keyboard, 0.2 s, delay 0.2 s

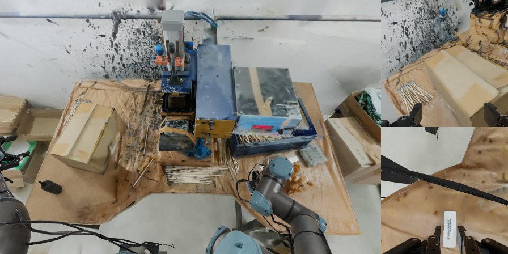R 302 979 231, 0 100 0, -32 0 95, 26. L -657 737 347, 49 58 65, 72 16 -68, 87. Camera 996, 0 87 50, 100 0 0

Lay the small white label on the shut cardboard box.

L> d1
